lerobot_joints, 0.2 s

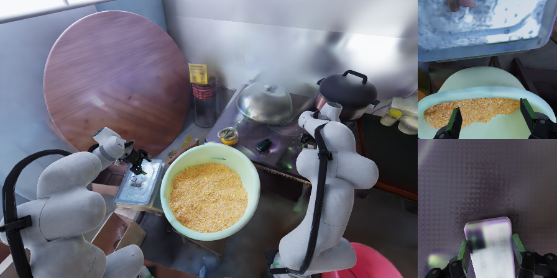R joints -4 24 -28 -97 12 119 -3, 580 -688 631, 0 0 -100, -52 -85 0, 66. L joints 23 2 -17 -124 -28 117 -57, 521 342 645, -3 -44 -90, 98 -17 4, 87. Camera -107 -1 1517, 69 -3 -73, -8 -100 -3
{"right_j1.pos": -4.0, "right_j2.pos": 23.9, "right_j3.pos": -27.8, "right_j4.pos": -97.5, "right_j5.pos": 12.5, "right_j6.pos": 118.7, "right_j7.pos": -2.6, "right_grip.pos": 76, "left_j1.pos": 23.1, "left_j2.pos": 1.7, "left_j3.pos": -17.1, "left_j4.pos": -124.0, "left_j5.pos": -28.5, "left_j6.pos": 117.3, "left_j7.pos": -57.0, "left_grip.pos": 99}

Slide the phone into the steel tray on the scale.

{"right_j1.pos": -2.3, "right_j2.pos": 20.3, "right_j3.pos": -27.9, "right_j4.pos": -97.8, "right_j5.pos": 10.2, "right_j6.pos": 115.4, "right_j7.pos": 0.0, "right_grip.pos": 29, "left_j1.pos": 21.9, "left_j2.pos": 0.1, "left_j3.pos": -18.0, "left_j4.pos": -124.7, "left_j5.pos": -28.2, "left_j6.pos": 117.7, "left_j7.pos": -60.4, "left_grip.pos": 100}
